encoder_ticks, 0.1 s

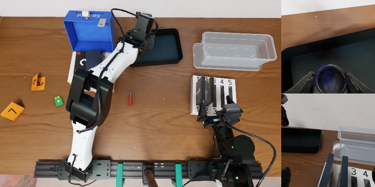R joints 6 1 1 -5 -1 -3, 243 -227 180, 99 10 -9, 10 -99 6, 91. L joints -26 130 103 -19 -10 -13, 563 22 112, 71 -13 -70, -16 -99 2, 34. Camera 62 33 786, 32 0 -95, 1 -100 0
2116,2064,2060,1995,2038,2013,91,1750,3530,3223,1833,1939,1905,34

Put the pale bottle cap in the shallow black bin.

2116,2064,2060,1995,2038,2013,91,1744,3615,3280,1848,1907,1886,30
